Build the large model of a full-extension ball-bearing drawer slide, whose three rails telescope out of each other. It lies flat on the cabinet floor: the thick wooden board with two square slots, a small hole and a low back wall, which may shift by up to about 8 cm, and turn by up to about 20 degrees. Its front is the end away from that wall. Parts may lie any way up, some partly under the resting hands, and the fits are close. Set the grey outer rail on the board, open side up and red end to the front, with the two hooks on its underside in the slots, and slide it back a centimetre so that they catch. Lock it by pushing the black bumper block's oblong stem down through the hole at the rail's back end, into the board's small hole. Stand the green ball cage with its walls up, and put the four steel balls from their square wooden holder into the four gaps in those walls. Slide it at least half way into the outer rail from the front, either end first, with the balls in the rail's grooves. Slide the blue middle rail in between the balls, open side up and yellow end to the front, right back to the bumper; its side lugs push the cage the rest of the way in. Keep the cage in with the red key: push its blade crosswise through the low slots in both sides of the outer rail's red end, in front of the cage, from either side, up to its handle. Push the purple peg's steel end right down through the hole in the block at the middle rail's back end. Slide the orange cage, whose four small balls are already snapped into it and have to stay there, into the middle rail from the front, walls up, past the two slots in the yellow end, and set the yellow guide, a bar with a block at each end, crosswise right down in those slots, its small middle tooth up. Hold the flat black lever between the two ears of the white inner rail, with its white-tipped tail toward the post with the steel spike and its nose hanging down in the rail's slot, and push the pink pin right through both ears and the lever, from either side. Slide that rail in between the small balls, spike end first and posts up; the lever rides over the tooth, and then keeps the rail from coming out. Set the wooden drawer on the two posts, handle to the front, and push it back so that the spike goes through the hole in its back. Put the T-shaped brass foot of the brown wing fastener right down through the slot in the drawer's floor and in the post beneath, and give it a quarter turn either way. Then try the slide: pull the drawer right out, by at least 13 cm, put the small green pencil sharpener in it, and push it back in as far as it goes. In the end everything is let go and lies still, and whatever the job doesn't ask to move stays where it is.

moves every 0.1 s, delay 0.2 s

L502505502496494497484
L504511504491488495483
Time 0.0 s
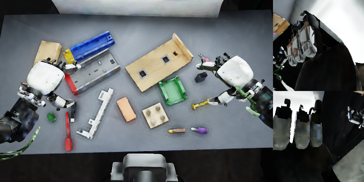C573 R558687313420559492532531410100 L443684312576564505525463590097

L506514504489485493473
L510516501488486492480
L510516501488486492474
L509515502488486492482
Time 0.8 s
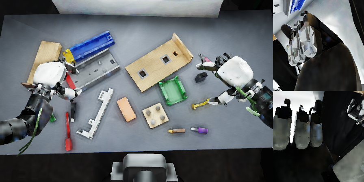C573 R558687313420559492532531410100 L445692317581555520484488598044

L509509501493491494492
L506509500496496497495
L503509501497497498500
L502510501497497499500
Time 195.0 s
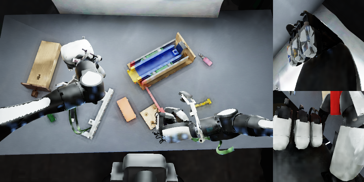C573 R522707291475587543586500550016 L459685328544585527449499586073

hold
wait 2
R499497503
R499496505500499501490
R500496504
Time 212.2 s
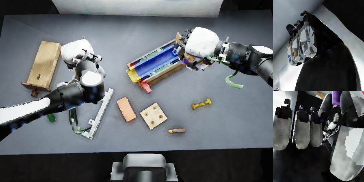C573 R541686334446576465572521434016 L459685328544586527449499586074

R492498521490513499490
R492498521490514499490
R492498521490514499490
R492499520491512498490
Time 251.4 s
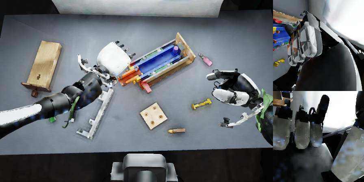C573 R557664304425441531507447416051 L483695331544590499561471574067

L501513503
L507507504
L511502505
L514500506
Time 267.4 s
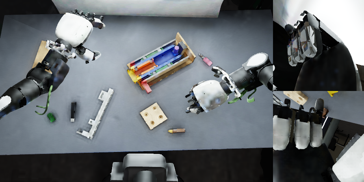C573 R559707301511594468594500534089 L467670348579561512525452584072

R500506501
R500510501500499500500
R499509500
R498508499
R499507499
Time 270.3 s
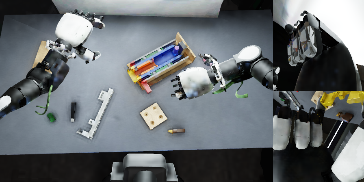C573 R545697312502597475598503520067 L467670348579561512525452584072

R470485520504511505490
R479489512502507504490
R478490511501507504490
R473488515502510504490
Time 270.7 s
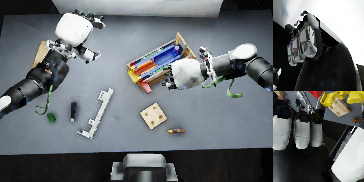C573 R537693319496598480600506508067 L467670348579561512525452584072

R468485519503512505490
R465486517501513506490
R465487517500514505490
R471490513501511504490
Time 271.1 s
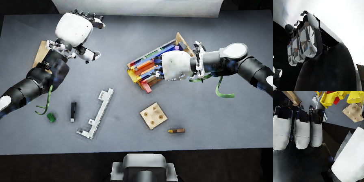C573 R528690326489598484599510493067 L467670348579561512525452584072

R470491513500513505490
R467492514498517505490
R466493513498519504490
R465493509497518504490
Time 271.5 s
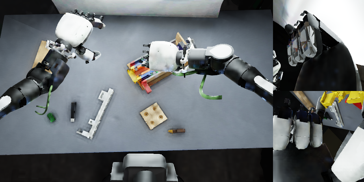C573 R517687332481597488595515473067 L467670348579561512525452584072

R468496504495518504490
R470497503494518503490
R475499498493517502490
R477500495494516501490
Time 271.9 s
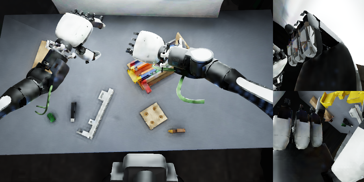C573 R506685337474596490583517448067 L467670348579561512525452584072

R479503490492516501490
R481504489494516499490
R485507486494514496490
R486509482492513497490
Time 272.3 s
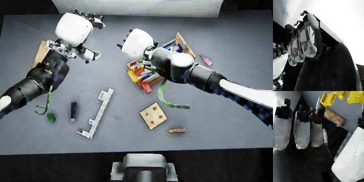C573 R500687335470594486567511427067 L467670348579561512525452584072

R488507484494509499490
R491507490497504499490
R495509495498502500490
R497510496
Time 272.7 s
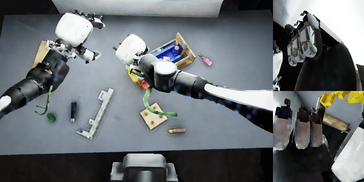C573 R496690331472595484555502416067 L467670348579561512525452584072

R499508498500501499490
R500506500
R499506499499501500490
R499506499
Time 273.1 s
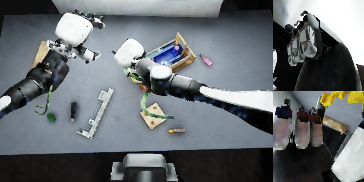C573 R495694329472594483553500415067 L467670348579561512525452584072

R499506499499501500490
R499503500
hold
R499498501
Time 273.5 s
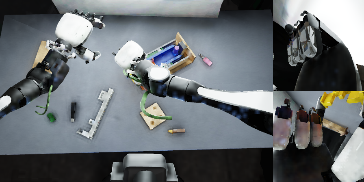C573 R495697328472594482552498414067 L467670348579561512525452584072

R499498501
R499498501
hold
R500500501
R499500502501501501490
R501501502
R503502501
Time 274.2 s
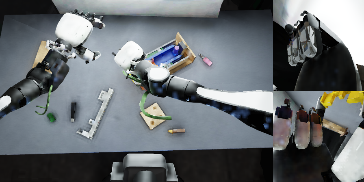C573 R495697328472594482551499414067 L467670348579561512525452584072

R501503499
R499502498
R498502499
R498502500
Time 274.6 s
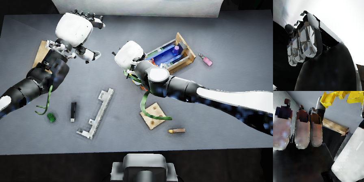C573 R495697329471594483551500414067 L467670348579561512525452584072

R499503501
R500503501
R500504499
R500505498
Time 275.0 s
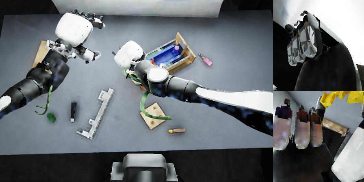C573 R495698329471594483551500414067 L467670348579561512525452584072

R499507498
R499509498
R500509497
R500511497
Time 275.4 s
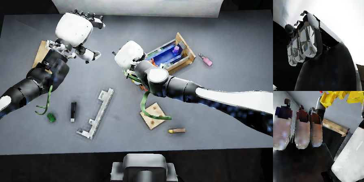C573 R495699329471594484550501414067 L467670348579561512525452584072

R501514497
R501513498
R501515498
R502517498
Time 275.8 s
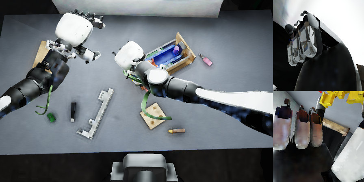C573 R494699329469594483550501413067 L467670348579561512525452584072

R504516497499500497490
R507515495498500497490
R508515495498501497490
R508514495498501497490
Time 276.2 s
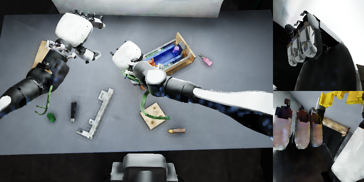C573 R492700330469594484552503414067 L467670348579561512525452584072

R508514495498501498490
R508514495497501498490
R509514495497501497490
R509514495497501498490
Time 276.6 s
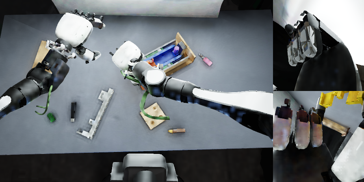C573 R492700330469594485552503415067 L467670348579561512525452584072

R509514495497502498490
R510514495498502498490
R509514495498502498490
R510514495498501497490
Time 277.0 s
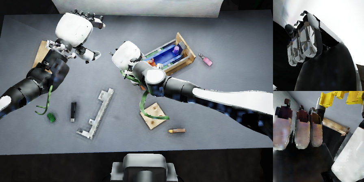C573 R492700330469594484552503415067 L467670348579561512525452584072

R509514494497501497490
R510514495497501497490
R510514495497502498490
R509514495497502498490
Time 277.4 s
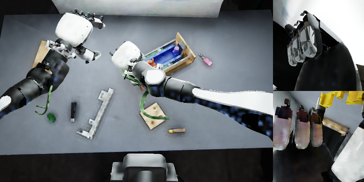C573 R492700330470594485553503415067 L467670348579561512525452584072

R510514495498502497490
R507510496498501498490
R505505497499501499490
R503502498499500500490
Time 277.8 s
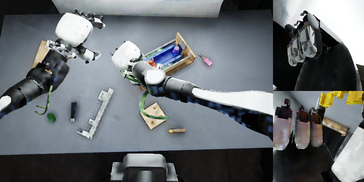C573 R492700330469594484552503415067 L467670348579561512525452584072

R500498500500500500490
R500492499
R501486499
R503489498496500505490
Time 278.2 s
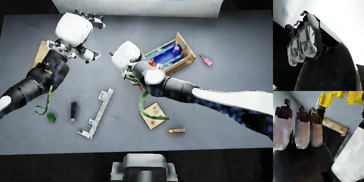C573 R492700330470594485553503415067 L467670348579561512525452584072

R506495498492500510490
R511500499491500511490
R513502500491501511490
R514502501491501510490
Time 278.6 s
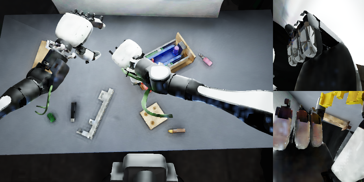C573 R491696328462590478553502416067 L467670348579561512525452584072

R514502501492500510490
R511503502496500506490
R511506504
R505504503
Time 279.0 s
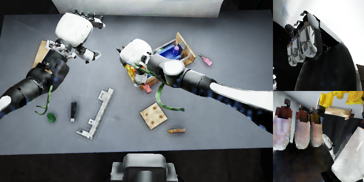C573 R494697327448578467552499415067 L467670348579561512525452584072

R501502500
hold
hold
hold
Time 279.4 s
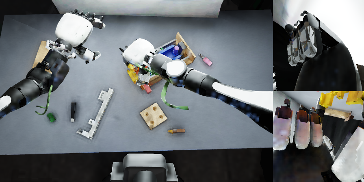C573 R496698328448579468553500415067 L467670348579561512525452584072

R498501499500501499490
R495501498501502499490
R493499497500503501490
R493501496
R496502497
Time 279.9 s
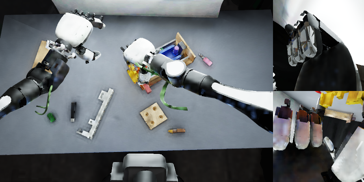C573 R496698329449580470550500414067 L467670348579561512525452584072

R498502498
R499501499
hold
hold
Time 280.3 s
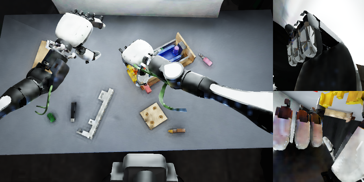C573 R495698328448580470550500414067 L467670348579561512525452584072

R498502499
R498503499
R499503500
R500503501
R500502501
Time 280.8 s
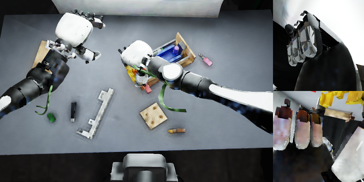C573 R494699327448580470551500414067 L467670348579561512525452584072

R500503500
R500503500
R500504500
R500503500
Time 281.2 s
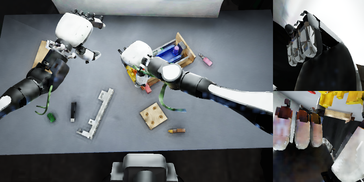C573 R494700328448580470550500414067 L467670348579561512525452584072

R501503500
R501502500
R501502499
R501502499
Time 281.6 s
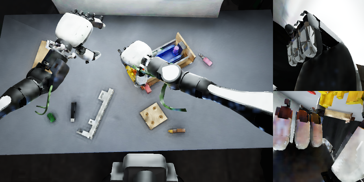C573 R494700328448580470550500414067 L467670348579561512525452584072

R501502499
R501502499
R501502500
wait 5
R501501500
R502501500
R503501500
R503501501
R503503501
R503504501
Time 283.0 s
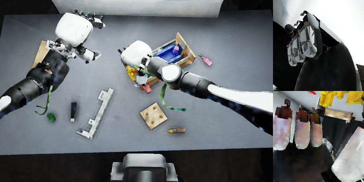C573 R494700328447580470550500414067 L467670348579561512525452584072

R503505501
R503507500
R503506500
R503506499
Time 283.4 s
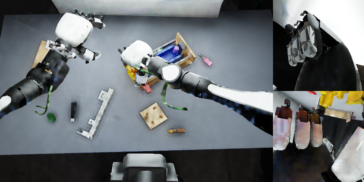C573 R493700328446579470550501413067 L467670348579561512525452584072

R504506499
R504506499
R504506499
R504506499
R503506499
R503506499
R504506499
R504506499
R503506499
R504506499
R504506499
R504502499
R504498499
R504499499
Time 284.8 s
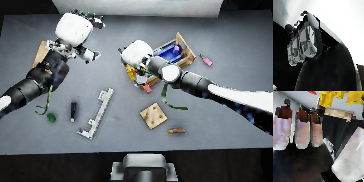C573 R493700328446579470550501413067 L467670348579561512525452584072

R503500500
R502500500
R502500500
R502500500
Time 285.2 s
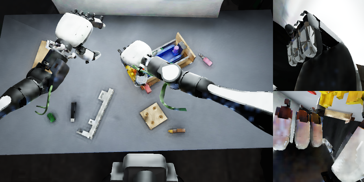C573 R494700328448580470551501414067 L467670348579561512525452584072

R502500500
R502500501
R502500500
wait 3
R498497501
R498497502
R498497502
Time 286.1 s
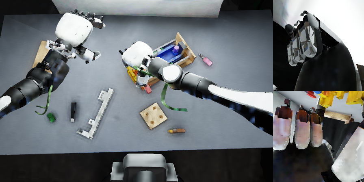C573 R495701328449580469551500414067 L467670348579561512525452584072

R498497501
R499497501
R499498501
R499500501
R499502500
R498503500
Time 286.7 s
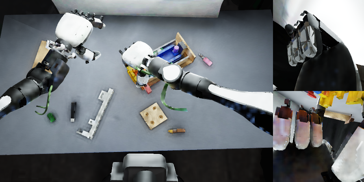C573 R495701328448580469551500414067 L467670348579561512525452584072

R498504499
R498505499
R497505498
R496505498
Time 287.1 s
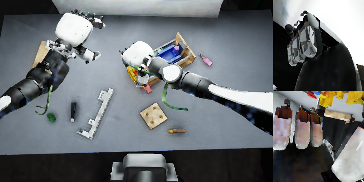C573 R495701328447579469550500413067 L467670348579561512525452584072

R496505498
R497505498
R498506498
R498505499
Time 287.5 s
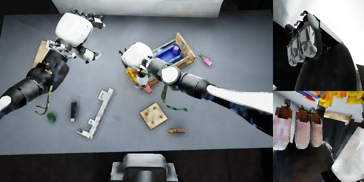C573 R494703328448580470550500414067 L467670348579561512525452584072

R499503499
R499502499
R499501499
R499501499
